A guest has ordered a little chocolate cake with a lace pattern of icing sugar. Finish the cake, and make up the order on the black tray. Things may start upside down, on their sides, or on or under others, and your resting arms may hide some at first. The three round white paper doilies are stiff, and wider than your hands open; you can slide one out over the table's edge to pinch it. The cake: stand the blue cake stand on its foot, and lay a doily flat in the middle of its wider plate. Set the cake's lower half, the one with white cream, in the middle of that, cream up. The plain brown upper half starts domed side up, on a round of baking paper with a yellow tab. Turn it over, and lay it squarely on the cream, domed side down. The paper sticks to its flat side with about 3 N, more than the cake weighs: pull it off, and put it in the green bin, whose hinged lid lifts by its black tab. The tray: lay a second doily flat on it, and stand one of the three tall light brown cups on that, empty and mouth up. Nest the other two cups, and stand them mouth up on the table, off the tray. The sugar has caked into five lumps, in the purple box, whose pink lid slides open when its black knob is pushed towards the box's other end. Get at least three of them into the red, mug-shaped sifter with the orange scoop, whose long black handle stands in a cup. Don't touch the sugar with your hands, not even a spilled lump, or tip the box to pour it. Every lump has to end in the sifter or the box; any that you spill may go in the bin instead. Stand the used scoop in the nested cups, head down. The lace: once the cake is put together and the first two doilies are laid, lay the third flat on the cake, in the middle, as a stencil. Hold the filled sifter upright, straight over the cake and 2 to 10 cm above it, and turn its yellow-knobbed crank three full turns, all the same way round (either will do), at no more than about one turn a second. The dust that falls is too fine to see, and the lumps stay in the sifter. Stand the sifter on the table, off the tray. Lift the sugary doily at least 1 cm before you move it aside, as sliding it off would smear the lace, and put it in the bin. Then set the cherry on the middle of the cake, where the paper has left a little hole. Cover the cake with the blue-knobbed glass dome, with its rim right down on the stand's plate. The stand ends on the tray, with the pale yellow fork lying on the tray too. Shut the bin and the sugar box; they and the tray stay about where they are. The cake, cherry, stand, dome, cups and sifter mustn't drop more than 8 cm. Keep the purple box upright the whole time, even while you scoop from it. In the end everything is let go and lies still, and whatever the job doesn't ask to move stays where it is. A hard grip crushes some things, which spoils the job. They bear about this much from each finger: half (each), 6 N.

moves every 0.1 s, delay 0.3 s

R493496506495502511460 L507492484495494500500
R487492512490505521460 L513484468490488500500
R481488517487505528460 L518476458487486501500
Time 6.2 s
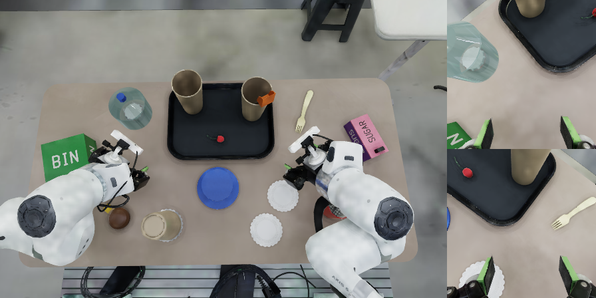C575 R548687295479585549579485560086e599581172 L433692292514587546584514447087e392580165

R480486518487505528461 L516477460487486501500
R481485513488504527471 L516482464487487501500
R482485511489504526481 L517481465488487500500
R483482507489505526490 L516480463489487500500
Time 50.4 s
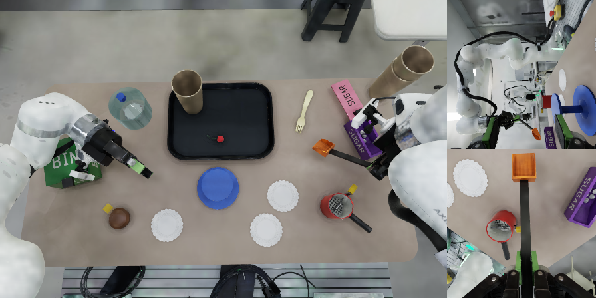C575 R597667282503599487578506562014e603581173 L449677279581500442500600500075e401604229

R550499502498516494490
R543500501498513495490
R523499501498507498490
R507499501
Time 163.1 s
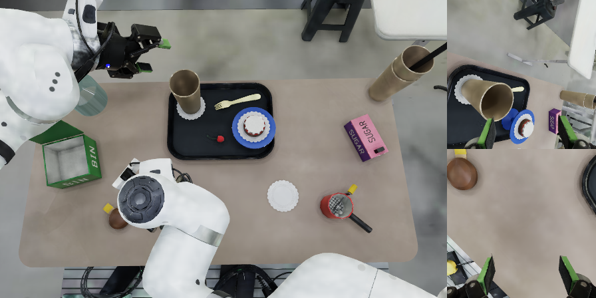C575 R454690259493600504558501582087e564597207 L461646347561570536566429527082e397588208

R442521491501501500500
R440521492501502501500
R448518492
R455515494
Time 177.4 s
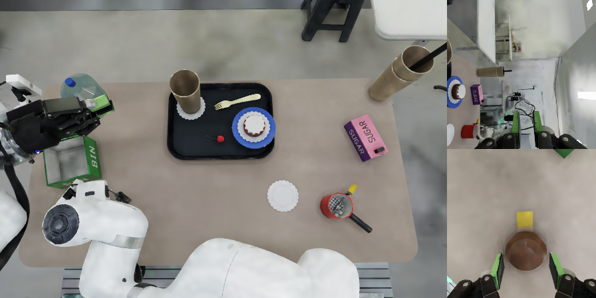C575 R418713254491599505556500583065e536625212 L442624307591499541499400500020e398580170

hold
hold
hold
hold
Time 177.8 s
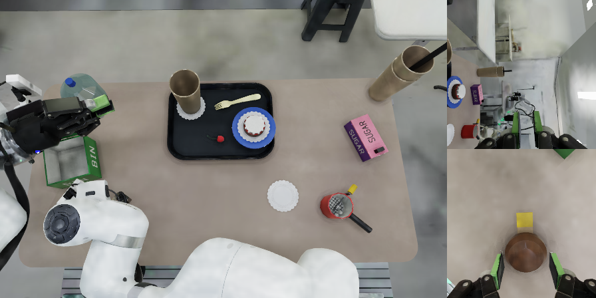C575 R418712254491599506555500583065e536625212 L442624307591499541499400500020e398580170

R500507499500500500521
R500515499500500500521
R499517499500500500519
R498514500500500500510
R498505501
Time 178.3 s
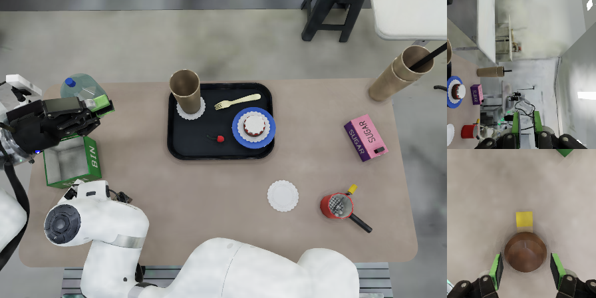C575 R419716254492599505555500583081e535626212 L442624307591499541499400500020e398580170

R498501501
R498500501
hold
hold
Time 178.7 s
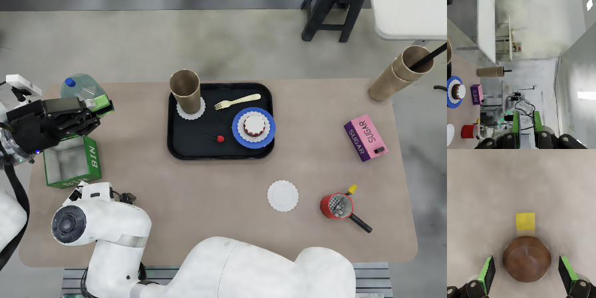C575 R419718254492600505555500583086e535627212 L442624307591499541499400500020e398580170

hold
hold
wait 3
R500500500500500500479
R500500500500500500479
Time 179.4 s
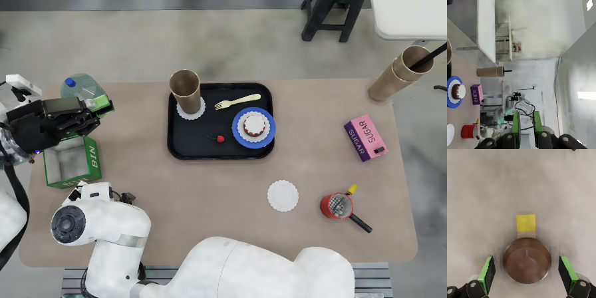C575 R418718254492599506555500583086e535627212 L442624307591499541499400500020e398580170

R500500500500500500481
R500500500500500500491
hold
hold
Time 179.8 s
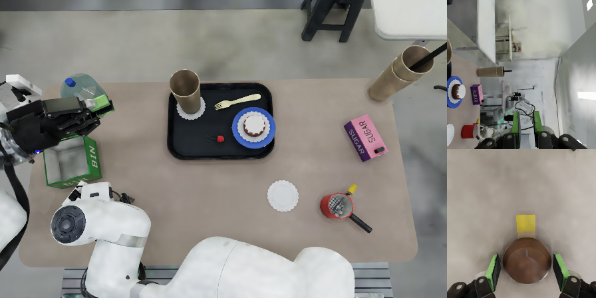C575 R418718254492599506555500583065e535627212 L442624307591499541499400500020e398580170

R500488500
R500476500
R501480499
R501493498
R500505499
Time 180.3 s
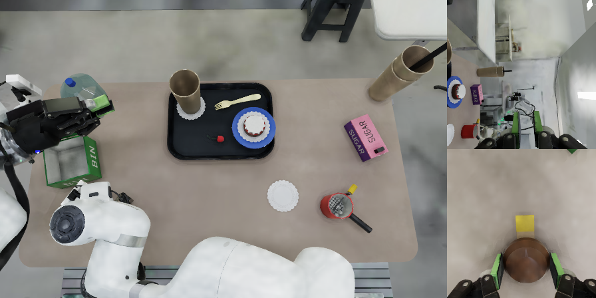C575 R418712254491599506555500583065e535627212 L442624307591499541499400500020e398580170

R500503500
R500498501
hold
hold
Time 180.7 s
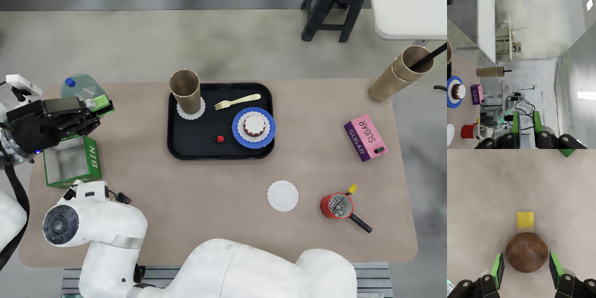C575 R418712254492599506555500583065e535626211 L442624307591499541499400500020e398580170

hold
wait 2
R500507499500500500519
R500514499500500500519
R499517500500500501516
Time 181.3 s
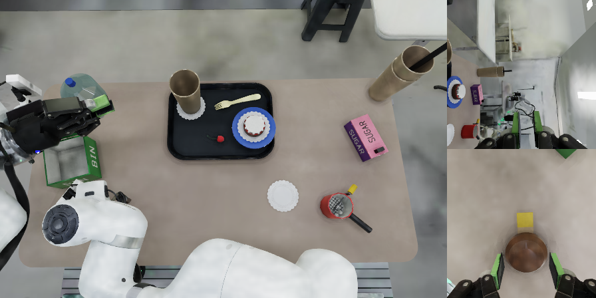C575 R418712254492599506555500583065e535626212 L442624307591499541499400500020e398580170

R499514502500500501507
R499506501
hold
hold
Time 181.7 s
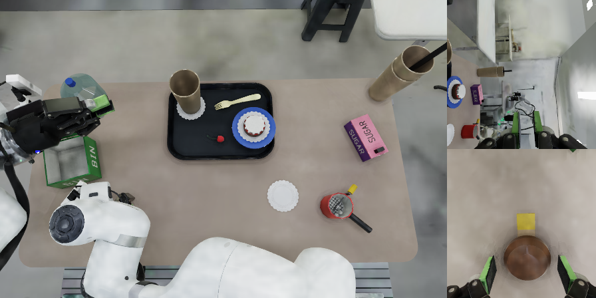C575 R418718254491599505555501583084e535627212 L442624307591499541499400500020e398580170

hold
hold
R499500500501500500481
R500500500501500500481
R500500501500500500484
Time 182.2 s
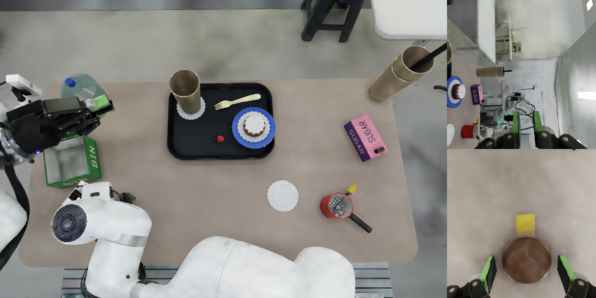C575 R418718254491599505555501584082e535627212 L442624307591499541499400500020e398580170

R501500501500500500493
hold
hold
R500488499
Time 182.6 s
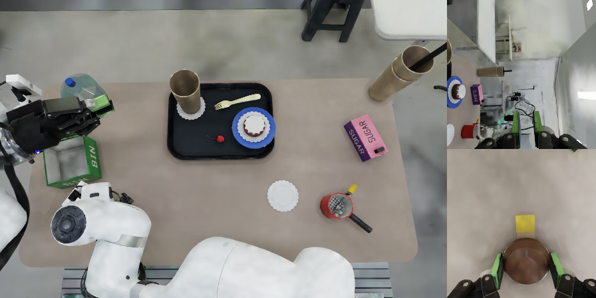C575 R418718254491599506555500584065e535627212 L442624307591499541499400500020e398580170

R500476499
R501479499
R501492499
R500505500
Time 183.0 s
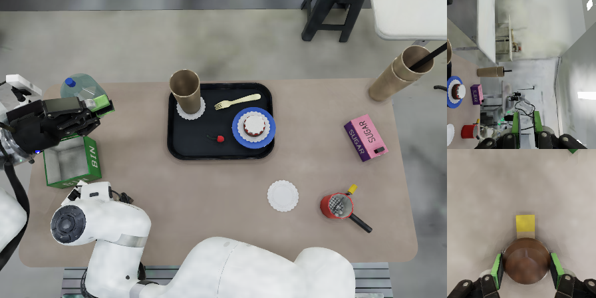C575 R418712254491599506555500584065e535626212 L442624307591499541499400500020e398580170

R499503501
R500497501
R500498501
hold
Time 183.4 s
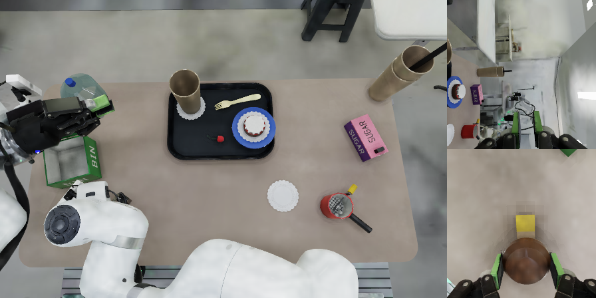C575 R418712254491599505555500584065e535625211 L442624307591499541499400500020e398580170

hold
hold
hold
hold
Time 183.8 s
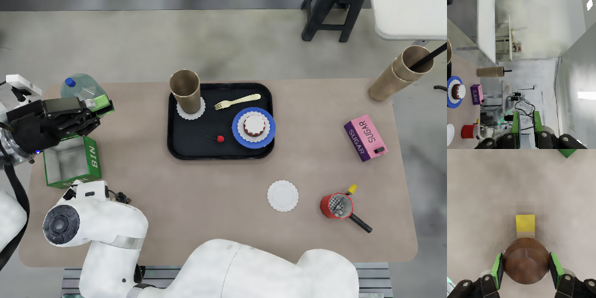C575 R418712254491599506555500584065e537623212 L442624307591499541499400500020e398580170

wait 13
R516492510500495500500
R532484520500490500500
R548482528499487500500
R549488527499485501500
R547497525499484501500
R547499526499484501500
R549498527499483501500
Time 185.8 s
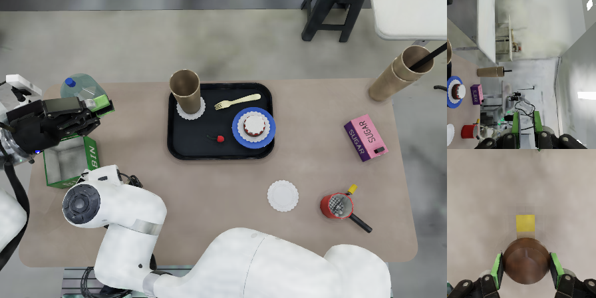C575 R436706266491600504536500593065e548614216 L442624307591499541499400500020e398580170

R548498527500483501500
R548499526500484501500
R547498525499484501500
R547497526499483501500
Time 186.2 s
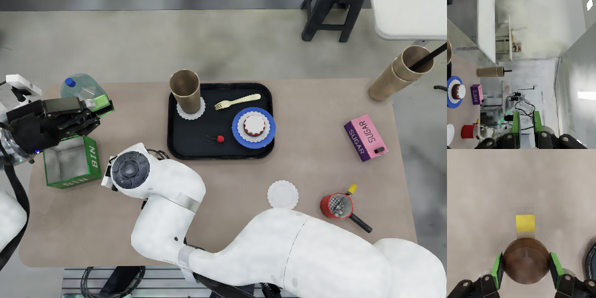C575 R453705277490600502515500599065e559607218 L442624307591499541499400500020e398580170

R548498527499483500500
R543494524500486500500
R538490520499489501500
R534482517499492501500 L514512501
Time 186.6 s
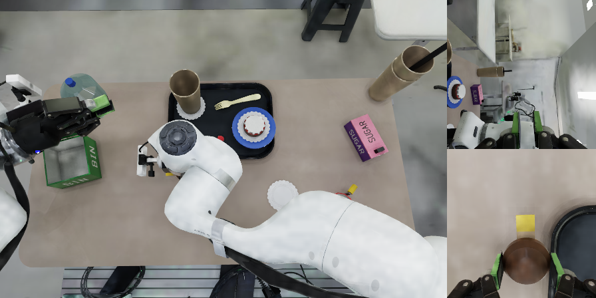C575 R475704291490600499487500599065e570602220 L442624307591499541499400500020e398580170

R534479517499494500500 L528525501
R531478516500495500500 L539534503
R528480515500495500500 L537533504
R529481515499495501500 L534530504
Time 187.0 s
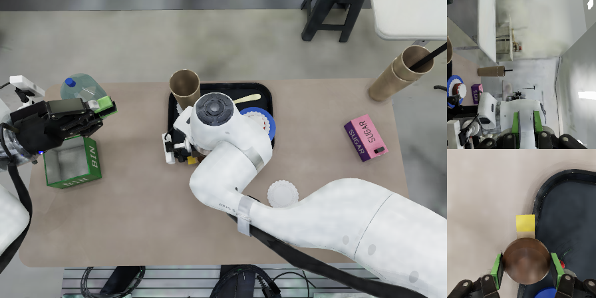C575 R490697300490599497476500597065e577599220 L449631307591500541500400500020e398580172

R530480516499495501500 L534530503
R529479516499495500500 L535531503
R528480516500495500500 L536531503
R529480516500495500500 L536531504
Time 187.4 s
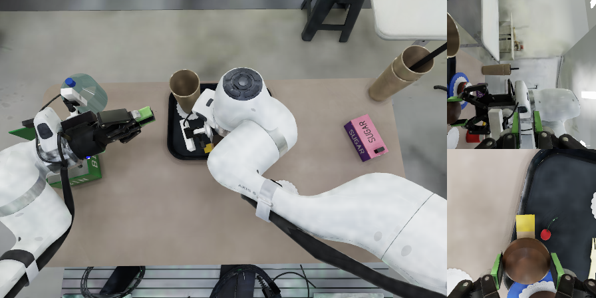C575 R502689308490599496469500595065e581597218 L464644307591500541500400500020e398581180

R532479518500495501500 L535529505
R530480516499495500500 L535530505
R526481515499495500500 L537532504
R514491508 L537532504
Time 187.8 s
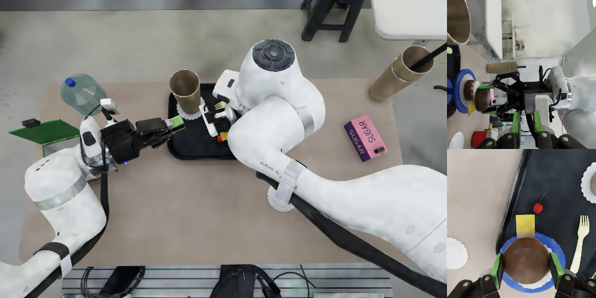C575 R514680315491599496462500592065e585596218 L479657308591500541500400500020e398583191

R503498502 L535530505
R497503498 L533527505
L533527504500500501500
L519515504
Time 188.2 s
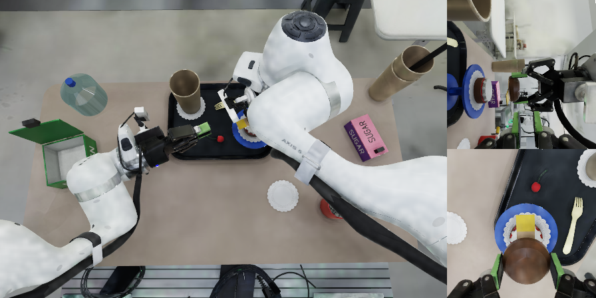C575 R519677319491599495458501591065e587596219 L492669308591500541500400500020e399586202

L506503504
L497497503
hold
hold
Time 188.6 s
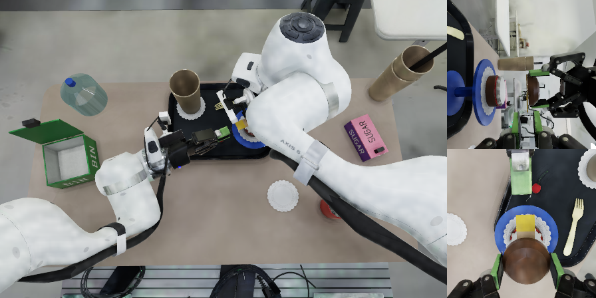C575 R519677319491599495459501591065e586596219 L500676310591501541501400500020e401591211

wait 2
L512500506
L524500512501500499500
L528501514
L523502512
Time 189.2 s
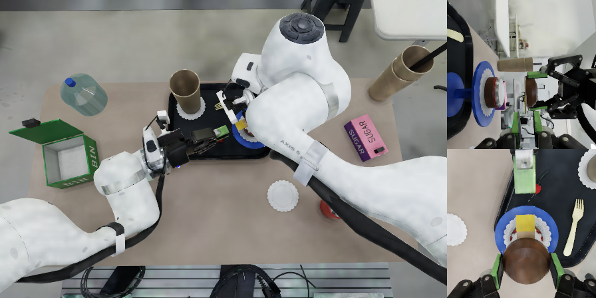C575 R519677318491599495459501591065e586596219 L503676310591500540500400500020e402592213

L510500506
L504499503
hold
hold
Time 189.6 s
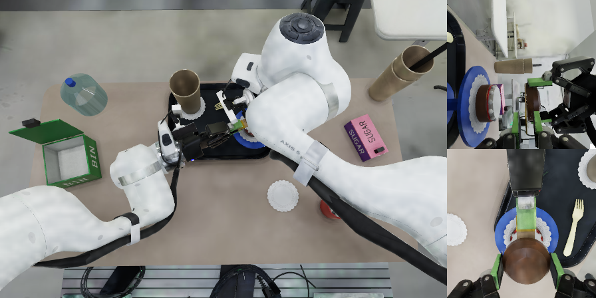C575 R519677318491599495459501591065e586596219 L510676314591500540500400500020e403594217

hold
L499500500500500500480
L499500500500500500480
L500500500500500500484
L500500499500500500493
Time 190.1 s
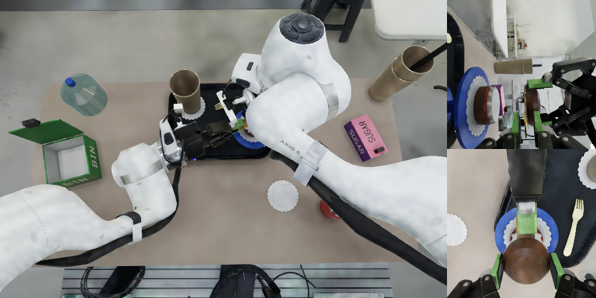C575 R519677318491599495459501591065e586596219 L510676314591500541500400500017e403595217

hold
hold
hold
hold
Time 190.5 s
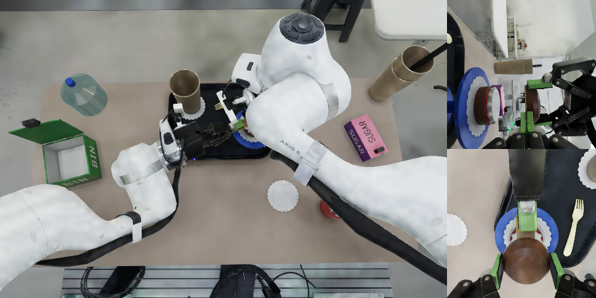C575 R519677318491599495459501591065e586596219 L510676314591500541500400500002e403595217

R500500500500500500523
R500500500500500500523
R500500500500500500520 L500499500486500494498
R500500500500500500511 L500497501473500488498
L500496501465500485498
L499497501461500483498
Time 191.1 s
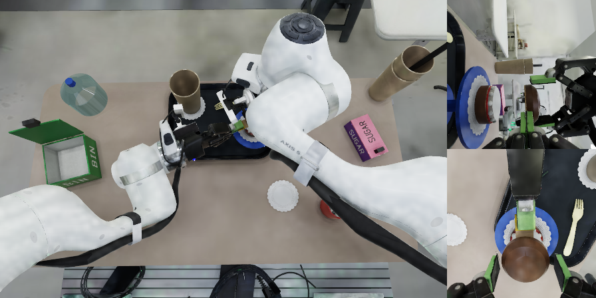C575 R519677318491599495459501591085e586596219 L510676314591500541496400508002e403595217

L500497500459500482498
L500496500459500482498
L500496501459500482498
L500496501459501482498
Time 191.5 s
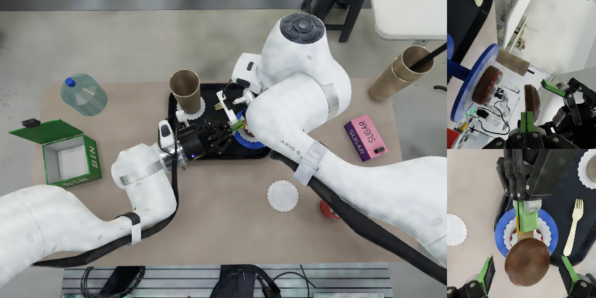C575 R519677318491599495459501591087e586596219 L510675314591499541473424559002e402594217

L500496501460501483498
L500497501460501483498
L500496501459500483498
L500496501459500482498
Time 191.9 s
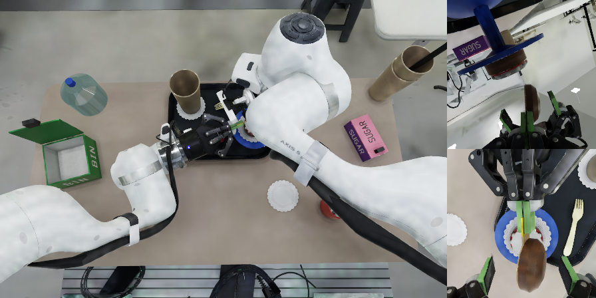C575 R519677318491599495459501591087e586596219 L510673314591500541459481589002e400594217

L500496501459500482498
L500496501460500482498
L500498501459500483498
L500498501459501482498
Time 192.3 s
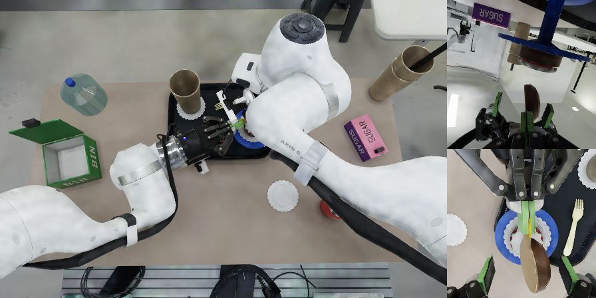C575 R519677318491599495459501591087e586596219 L510672314591500542465554577002e398594217

L500498501460501482498
L500499502460500482498
L500500502467500486498
L501498501474500489498
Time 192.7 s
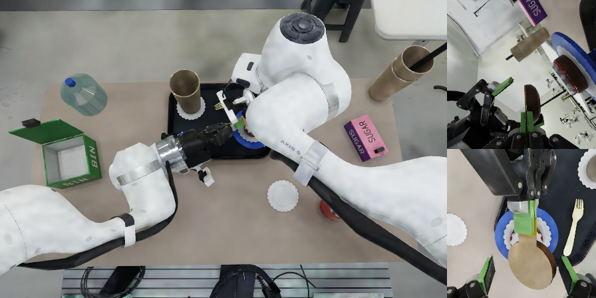C575 R519677318491599495459501591087e586596219 L510671314591500542486594530002e396594217

L501499501486501494498
L500499502496501498498
L500500502
hold
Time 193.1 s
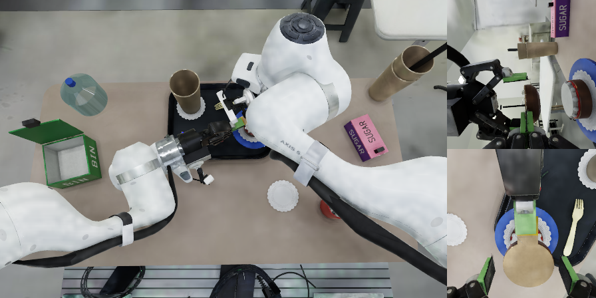C575 R519677318491599495459501591087e586596219 L510671314591500541499600500002e395595218

hold
hold
hold
hold
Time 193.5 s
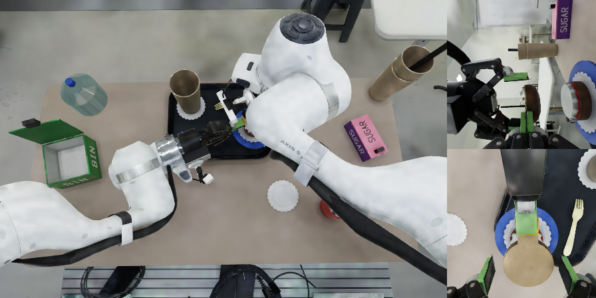C575 R519677318491599495459501591087e586596219 L510671314591500541500600500002e394595219

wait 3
R500511500 L500510500
R499522499 L500521499
R499527500 L500527499
R500522502 L501523499
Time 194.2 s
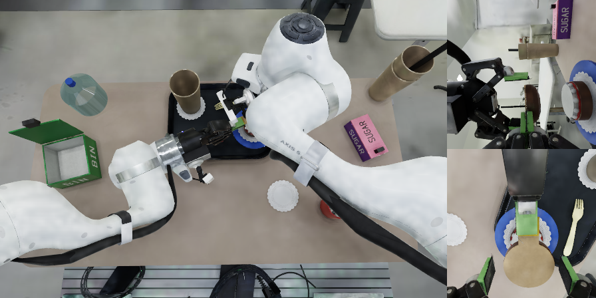C575 R519679318491599495459501591087e586596219 L510673314591500541500600499002e394597221

R500512501 L501514500
R500509501 L501509500
R500505501 L500504501
R500502501
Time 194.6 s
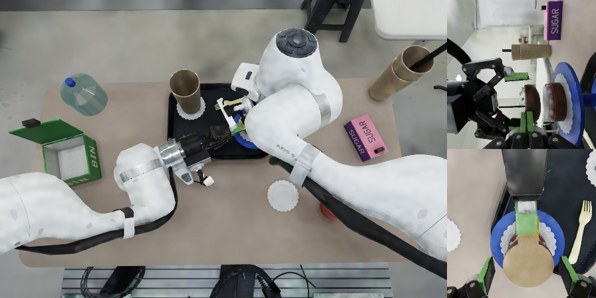C575 R519687318490599495458501591087e587597220 L510682314591500541500600499002e393600225

hold
hold
hold
hold
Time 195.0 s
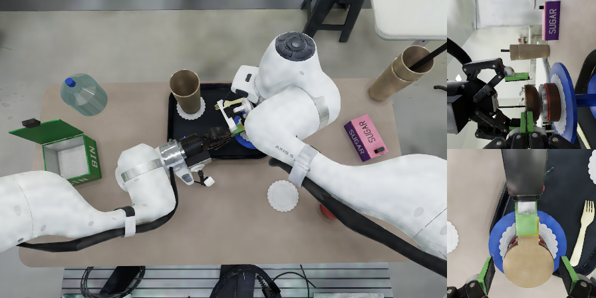C575 R519688318490599495458501591087e587597221 L510682314591500541500600499002e393601226

hold
hold
hold
hold
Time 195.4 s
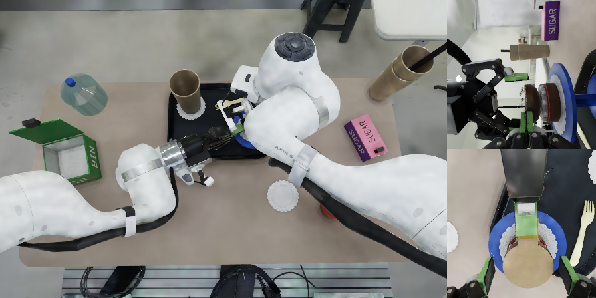C575 R519688318491599495459501591087e586597220 L510682314591500541500600500002e393601226

R500499501
R500498502
R500498502
hold
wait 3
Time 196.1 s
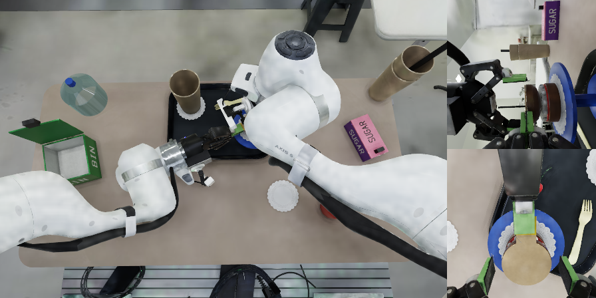C575 R519687319491599495459500591087e586597221 L510682314591500541500600500002e393601226

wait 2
R500500500500500500478
R500500500500500500478
R500500500500500500480
R500500500500500500490
hold
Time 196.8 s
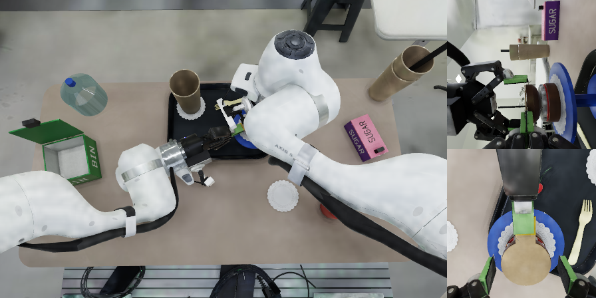C575 R519687319491599495459501591070e586597221 L510682314591500541500600500002e393600226

hold
L500494500
L500488500
L500483499
L500484499
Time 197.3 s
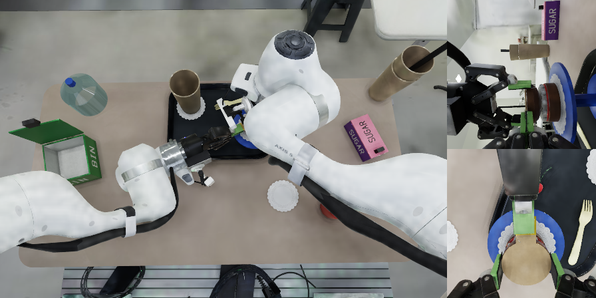C575 R519687319491599495459501591065e586597221 L510682314591500541500600500002e394600225

L499493499
hold
hold
hold
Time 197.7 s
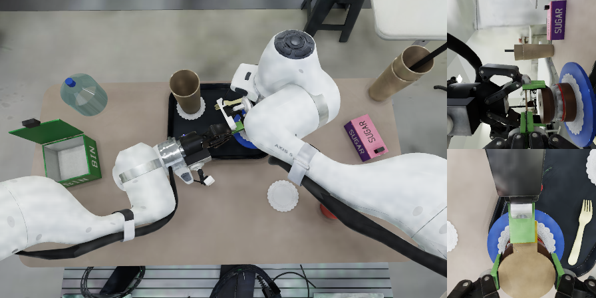C575 R519687319491599495459501591065e586597221 L510676314591500541500600500002e394597222

hold
hold
hold
hold
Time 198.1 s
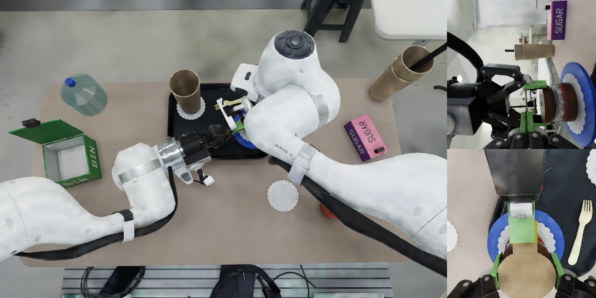C575 R519687319491599495459501591065e586597221 L510676314591500541500600500002e394597222

hold
R500500499500500500520 L480499492
R500500499500500500520 L460497483
R500500500500500500517 L445496479505504507498
R500500500500500500508 L447496481509508514498
